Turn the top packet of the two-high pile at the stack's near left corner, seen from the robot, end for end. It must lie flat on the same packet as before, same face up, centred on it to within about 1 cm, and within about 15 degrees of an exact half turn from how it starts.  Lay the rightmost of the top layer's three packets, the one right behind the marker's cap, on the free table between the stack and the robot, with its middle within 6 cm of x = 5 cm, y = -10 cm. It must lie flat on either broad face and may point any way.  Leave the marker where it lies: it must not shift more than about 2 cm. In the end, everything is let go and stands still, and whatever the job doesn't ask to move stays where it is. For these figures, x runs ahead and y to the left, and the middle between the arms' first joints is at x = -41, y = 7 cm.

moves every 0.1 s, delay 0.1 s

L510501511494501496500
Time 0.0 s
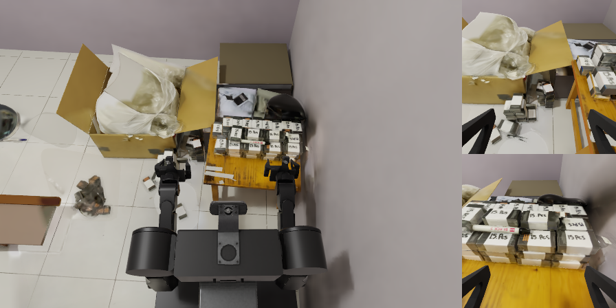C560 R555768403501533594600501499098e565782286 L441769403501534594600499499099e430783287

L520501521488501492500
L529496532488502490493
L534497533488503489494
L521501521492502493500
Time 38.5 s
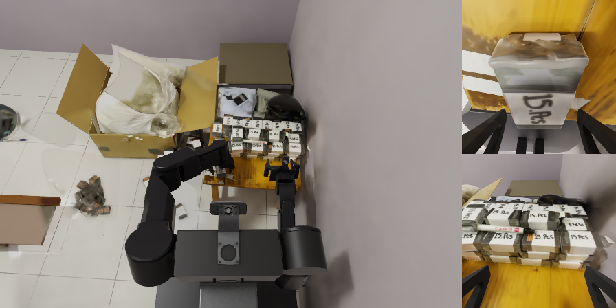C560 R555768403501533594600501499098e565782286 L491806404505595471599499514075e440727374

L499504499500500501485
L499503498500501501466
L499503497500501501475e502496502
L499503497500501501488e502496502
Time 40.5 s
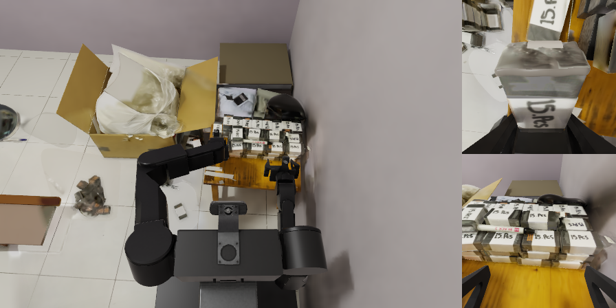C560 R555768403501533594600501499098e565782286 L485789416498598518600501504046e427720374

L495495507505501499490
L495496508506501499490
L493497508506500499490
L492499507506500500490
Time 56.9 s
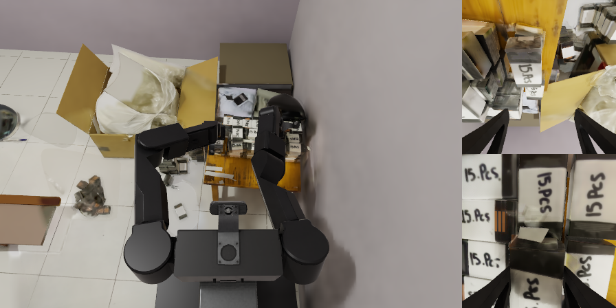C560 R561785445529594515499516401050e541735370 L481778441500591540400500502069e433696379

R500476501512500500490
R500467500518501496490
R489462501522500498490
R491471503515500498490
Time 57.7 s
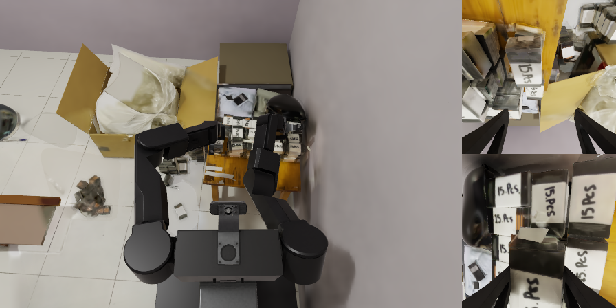C560 R563775444530588536498538407050e536747362 L481778441500591540400500502069e433696379

R491497502
R492495503
R496494503
R500495502
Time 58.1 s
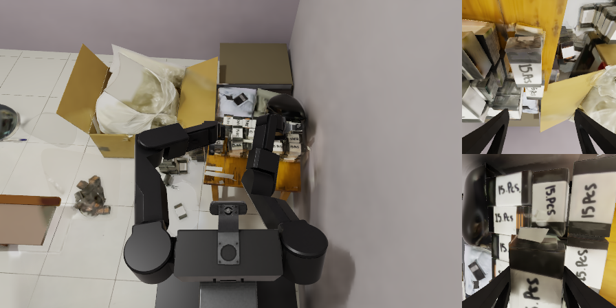C560 R562775444530588536498538408050e535747362 L481778441500591540400500502069e433696379

R499497501
R499500500
hold
hold
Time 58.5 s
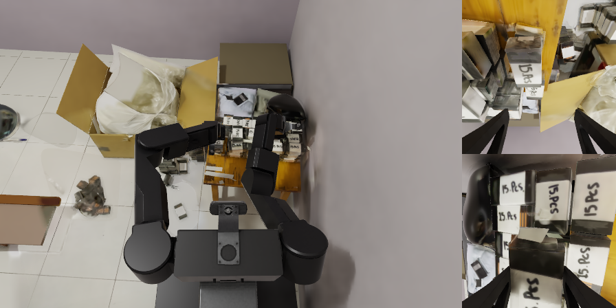C560 R561774444529588537498539408050e534748361 L481778441500591540400500502069e433696379

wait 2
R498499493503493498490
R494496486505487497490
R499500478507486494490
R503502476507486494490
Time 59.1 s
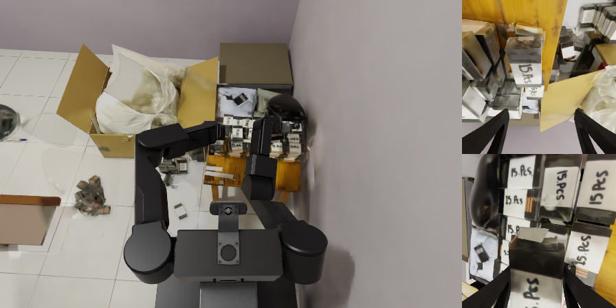C560 R555772442523586545511543411049e535753357 L481778441500591540400500502069e433696379

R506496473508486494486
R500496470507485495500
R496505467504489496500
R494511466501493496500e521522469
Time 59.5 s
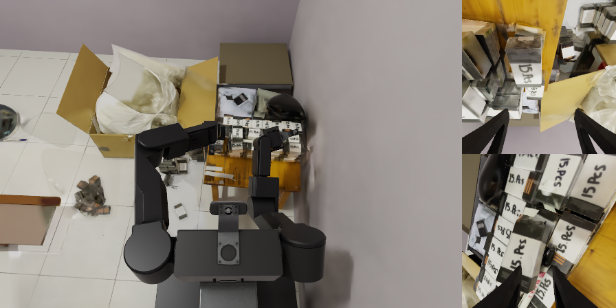C560 R552772432515581556532550420032e540765345 L481778441500591540400500502069e433696379

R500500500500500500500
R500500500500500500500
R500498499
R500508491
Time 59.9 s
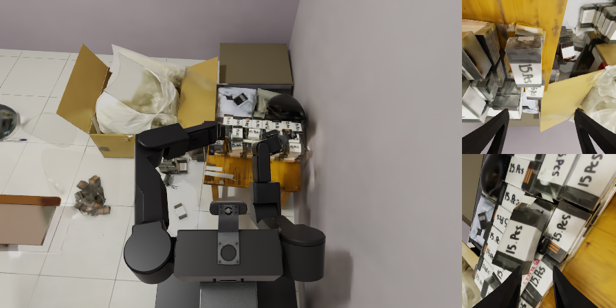C560 R549771429513580559534552422032e543768341 L481778441500591540400500502069e433696379

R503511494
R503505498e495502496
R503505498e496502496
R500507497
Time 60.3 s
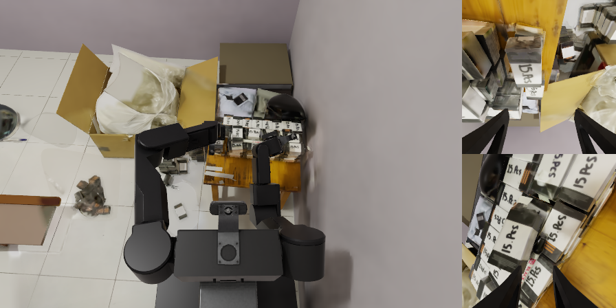C560 R550772428514580558535551421032e543769340 L481778441500591540400500502069e433696379

R498506498
R500504498
R500502499
hold
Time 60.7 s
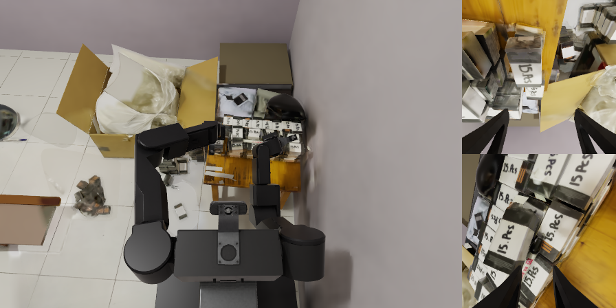C560 R550773427514581558534551421032e543769339 L481778441500591540400500502069e433696379

hold
hold
R500497510494500501540
R500494518490501502540
R504489526491501500528
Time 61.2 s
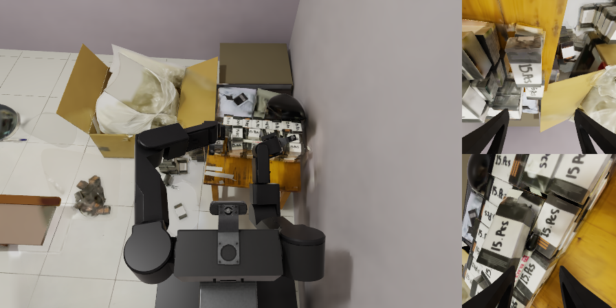C560 R548774427511584552533547418055e543768341 L481778441500591540400500502069e433696379

R508491518494501499509
R512500512492504499505
R513504510491505500500
R510499513493504500500
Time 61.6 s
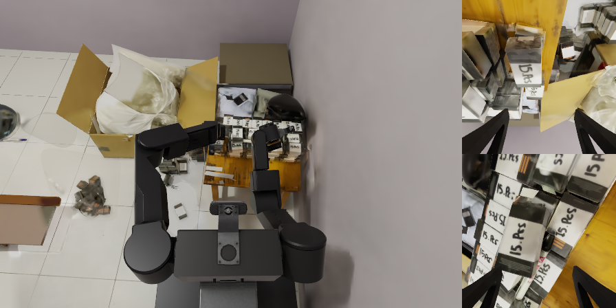C560 R547772434510590543531538413074e543760351 L481778441500591540400500502069e433696379

R512497511494505500500e496484516
R511500506496503500500e494491508
R503503505495504502500
R496503506494505502500
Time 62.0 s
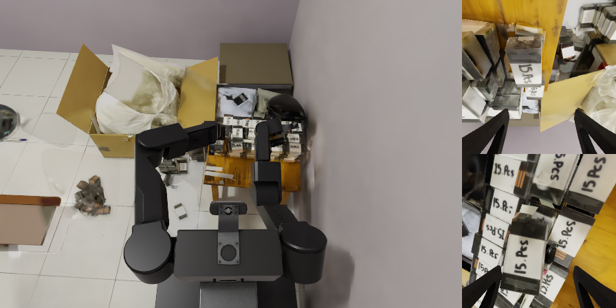C560 R551772436512593536526532409074e543755356 L481778441500591540400500502069e433696379

R499502508494506502500
R501501507496505502500e490486511
R499502503497502502500e490493505
R495501501
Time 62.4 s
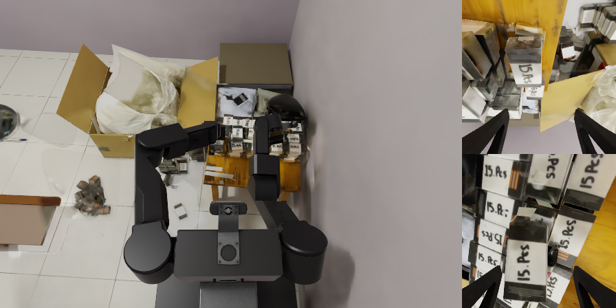C560 R551774438512595529519527406074e541751360 L481778441500591540400500502069e433696379

R500498502
R502496502
R502496502
R502496503
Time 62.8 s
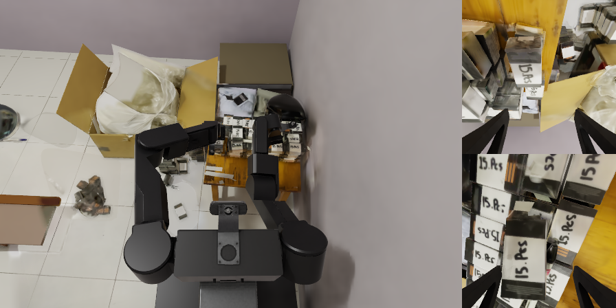C560 R550774438511595528519526405074e539750360 L481778441500591540400500502069e433696379

R502497502
hold
hold
hold
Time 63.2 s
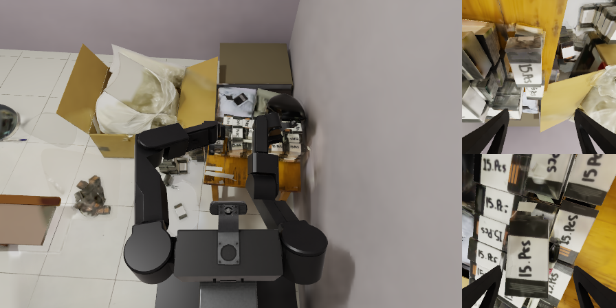C560 R550773439511595529519526405074e539749361 L481778441500591540400500502069e433696379

hold
R499501507497497499500
R495501514494494498500
R494502512494495499500
R498505505495497499500
R500513500495499500500
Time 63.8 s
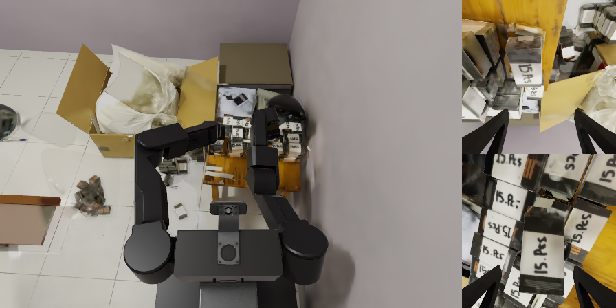C560 R548772443512596524526521406074e539744365 L481778441500591540400500502069e433696379

R501517499496499500500
R500514500
R499510501
R498506500499501500495
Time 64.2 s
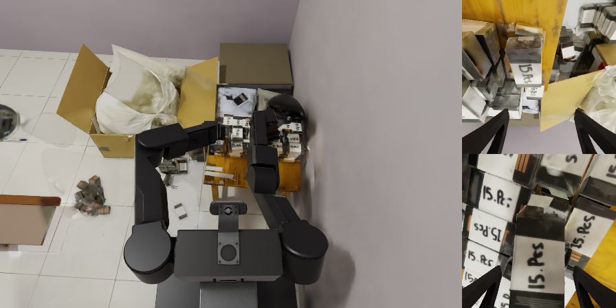C560 R548779443513597520527517405074e539743365 L481778441500591540400500502069e433696379

R498503500499500500495
R498500501500500501486
R498500500500500501489
R498500500500500501494
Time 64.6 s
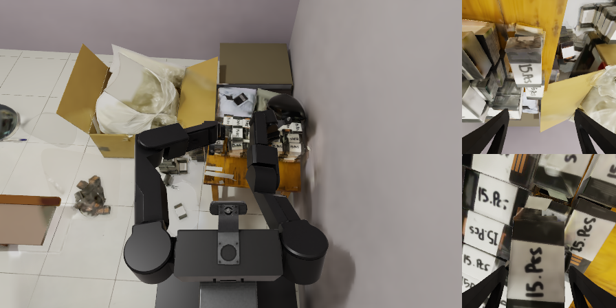C560 R548780443513597520527516405062e539743366 L481778441500591540400500502069e433696379

hold
hold
hold
R499499501500500500474
R499499501500500500474
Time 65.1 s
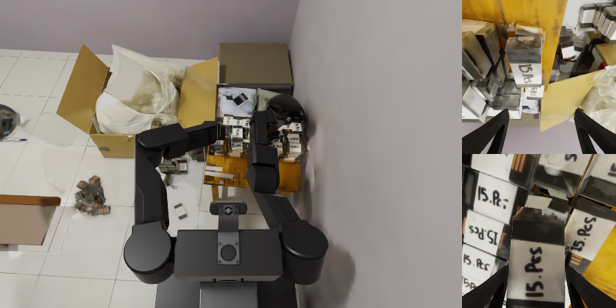C560 R548780443513597520527516405054e539743366 L481778441500591540400500502069e433696379

R499500500500500500485
R500500500501500500485
R500500500501500500485
R499490499503500499490
R500477501507501498490
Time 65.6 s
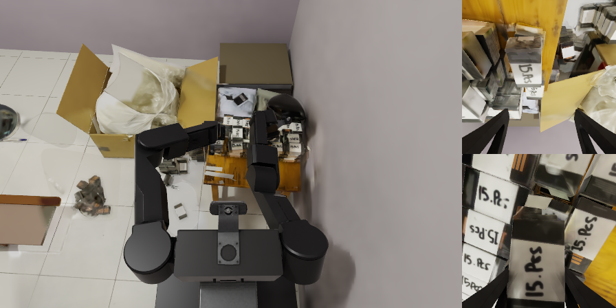C560 R547779443512597520527516405050e539743365 L481778441500591540400500502069e433696379

R502475501511500495490
R499479499512499495490
R499486496512499495490
R499488496512498495490
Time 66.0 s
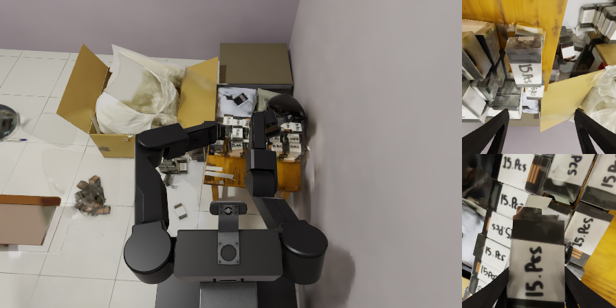C560 R548772443517594531528526407050e538747362 L481778441500591540400500502069e433696379

R499490498508499498490
R499494499504500500490
R499497500
R499497500
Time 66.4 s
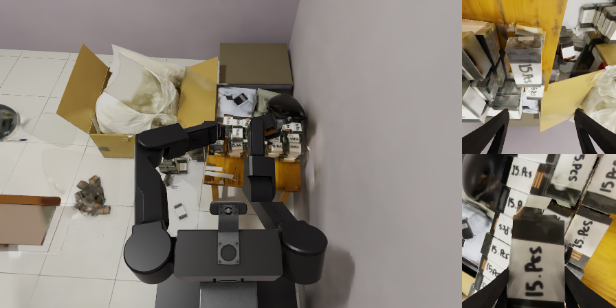C560 R548770442519590538529532410050e536751359 L481778441500591540400500502069e433696379

R498498500
R499498500
R498498500
hold
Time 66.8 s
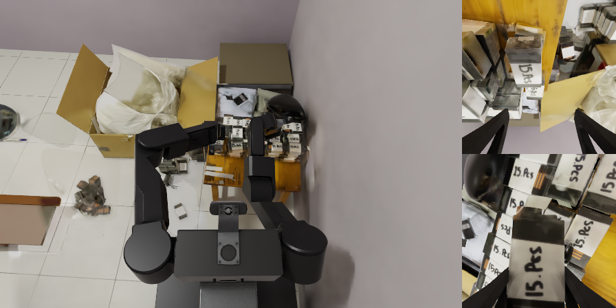C560 R548769442519590539529533410049e536751359 L481778441500591540400500502069e433696379

hold
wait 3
R498499489502494498490
R496498479504488497490
R500500471505488496490
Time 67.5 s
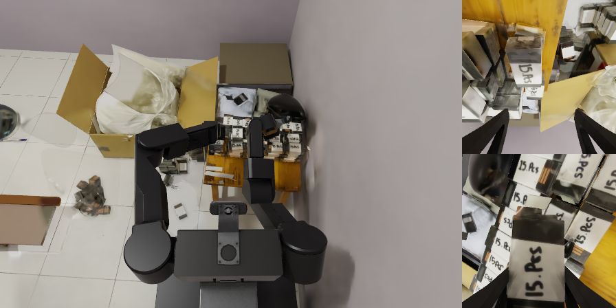C560 R545769440516589542536534413049e536754356 L481778441500591540400500502069e433696379

R504497472505489496490
R507492472507489495490e523525472
R510492470507490494490e527524471
R510499467504490492490
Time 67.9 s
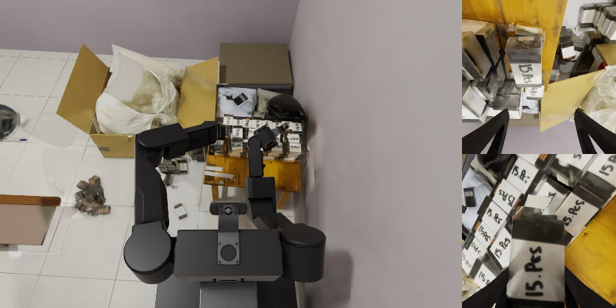C560 R542769428511586549554537424049e539766343 L481778441500591540400500502069e433696379

R504506466502490492490
R501506472502493496490e499517469
R498512473500494495490
R498516473499493492490
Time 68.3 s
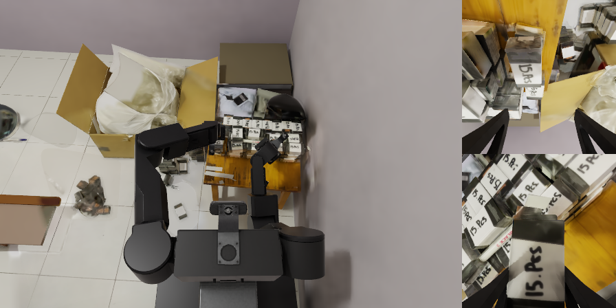C560 R543772416512584552567532433049e541774330 L481778441500591540400500502069e433696379

R499517476499493492490
R502524478498494491490
R505526481498494488490
R505524484498495490490
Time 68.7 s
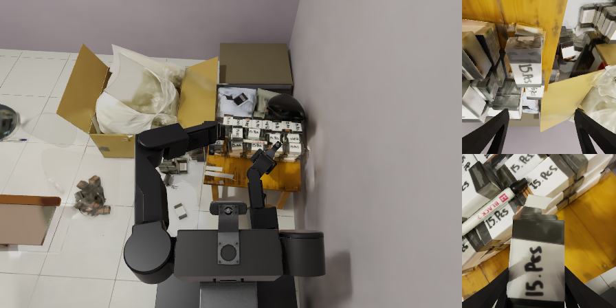C560 R539780407515584553577524441049e542779319 L481778441500591540400500502069e433696379

R504530489498495491490e519505483
R504533495499495491490e520503488
R506531496497496491490
R505534494495497493490
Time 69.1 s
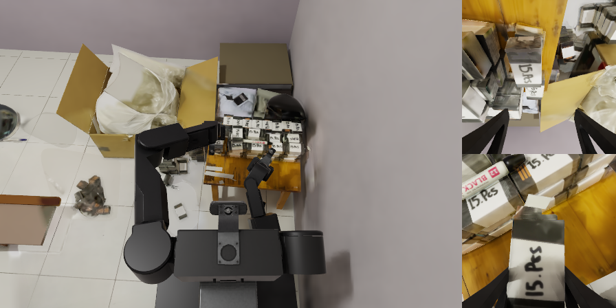C560 R538789404520581555583515447049e546781313 L481778441500591540400500502069e433696379

R505530498497498493490
R506528497497499494490
R506526497496499495490e517499501
R507522497497499495490e519499503
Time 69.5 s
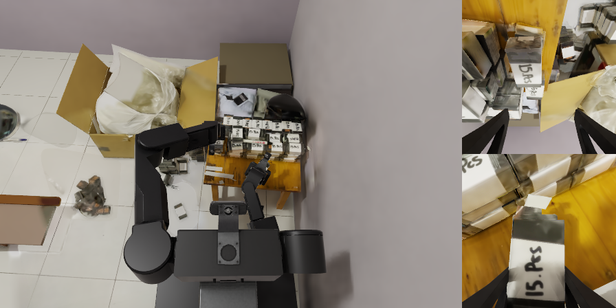C560 R536798403523581554586510449049e547782310 L481778441500591540400500502069e433696379

R511513500498499495490
R510511499498501497490
R509511500499501496490
R508513499498501496490
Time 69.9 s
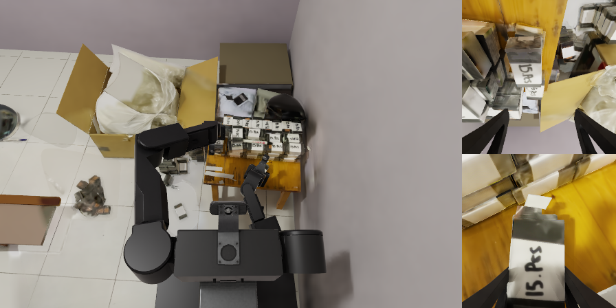C560 R537801403525581554587507450049e550782310 L481778441500591540400500502069e433696379

R507513499498500497490e513498505
R507513499498500497490e514498506
R510512500498500494490
R511508501499501496490
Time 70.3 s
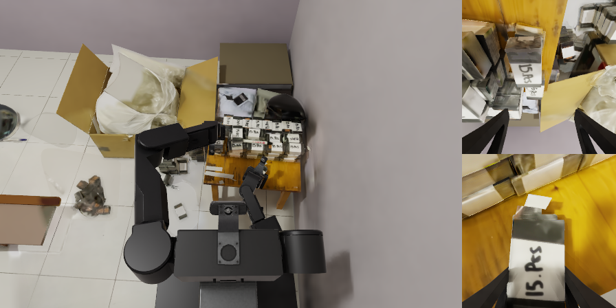C560 R536805402525581553587505451049e552782311 L481778441500591540400500502069e433696379

R509505502
R509503502
R509503501
R510503501
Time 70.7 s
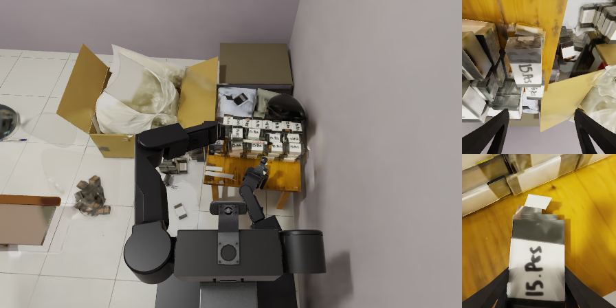C560 R536806402527581553587503451049e552781311 L481778441500591540400500502069e433696379

R510503501
R509502502
R506501501
R503501501
hold
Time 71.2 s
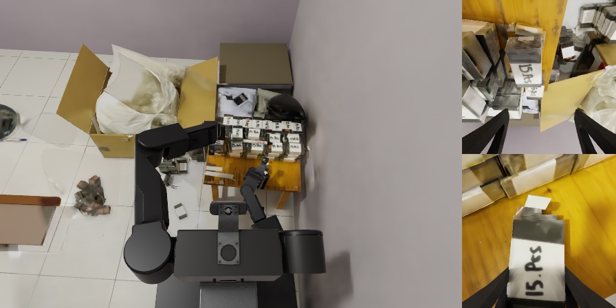C560 R538806402528580552587502450049e553781311 L481778441500591540400500502069e433696379

hold
R501500500500501500525
R501501499500501500525
R500500500500500500519
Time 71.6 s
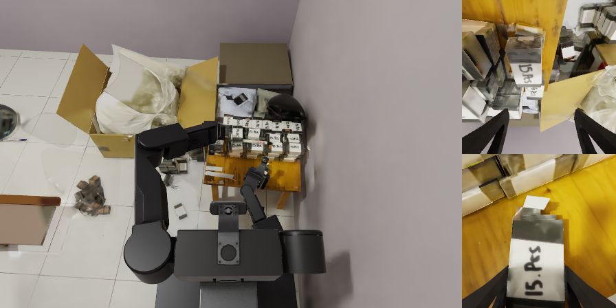C560 R538807402529580552587502450062e553781311 L481778441500591540400500502069e433696379

hold
hold
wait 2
R498481498501500502500
R497462496502500504500
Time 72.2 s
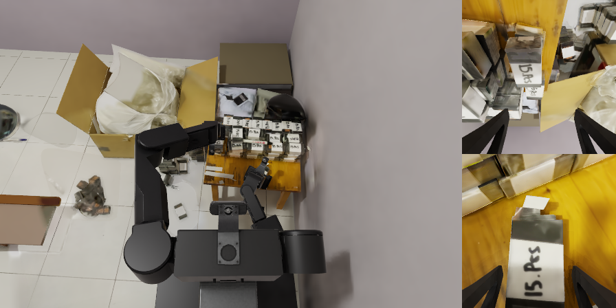C560 R538807401528581551587501450072e554781312 L481778441500591540400500502069e433696379

R497445499506500504500
R495442501507499505500
R495463502506499504500
R499482502505500501500
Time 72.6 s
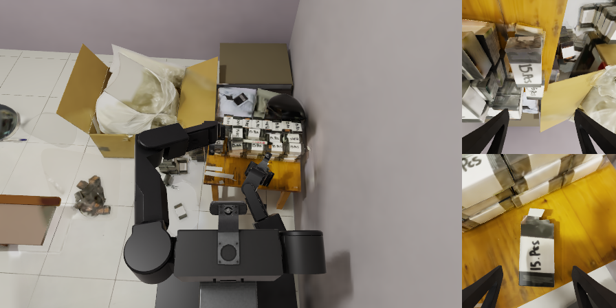C560 R538791400524582552586507449072e555781314 L481778441500591540400500502069e433696379

R499496499
hold
hold
hold
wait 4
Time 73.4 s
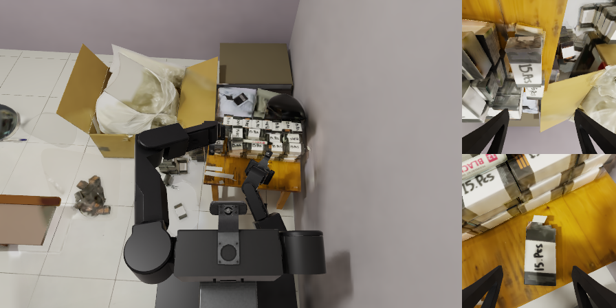C560 R537788400524580554586509450072e555780314 L481778441500591540400500502069e433696379

hold
hold
hold
hold
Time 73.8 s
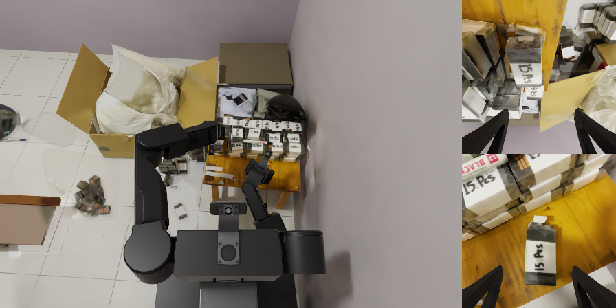C560 R537788401524580555586509450072e555780314 L481778441500591540400500502069e433696379

hold
hold
hold
hold
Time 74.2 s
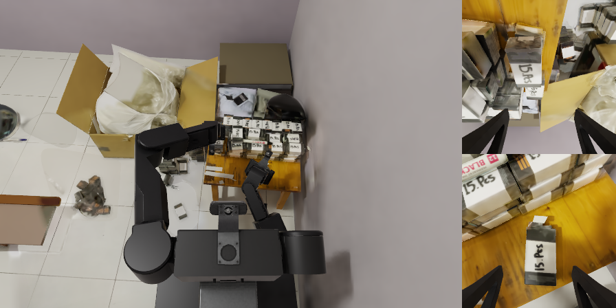C560 R537788401524580555586509450072e555780314 L481778441500591540400500502069e433696379

hold
hold
hold
hold
